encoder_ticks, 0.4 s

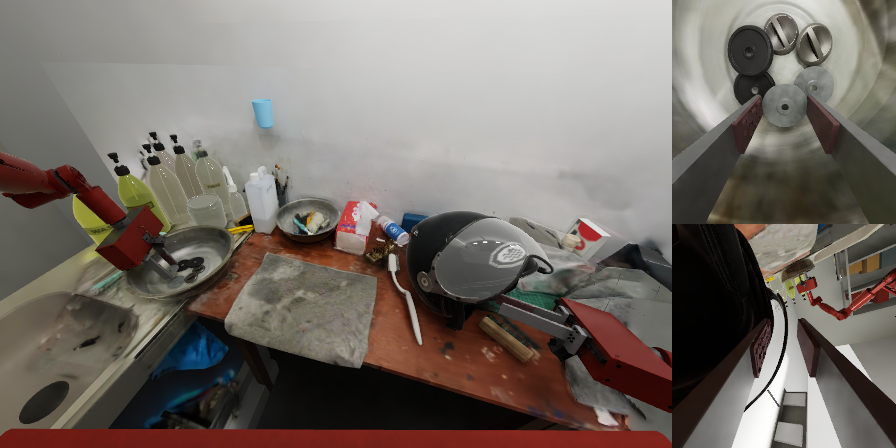R joints 17 6 -53 -113 31 -43 -123, 344 -307 178, 48 88 1, -82 45 36, 26. L joints -42 70 113 -72 -19 -62 -63, 555 483 33, 4 -21 -98, -98 -22 1, 43. Torso joints 550. Base. Head 0 38. Camera 108 0 541, 79 0 -61, 0 -100 0
2246,2111,1440,757,2404,1557,644,26,1574,2845,3337,1225,1832,1341,1334,43,550,0,0,2048,2048,2479

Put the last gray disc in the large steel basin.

2168,2156,1480,744,2500,1565,533,25,1569,2845,3339,1224,1832,1339,1334,35,550,0,0,2048,2048,2478
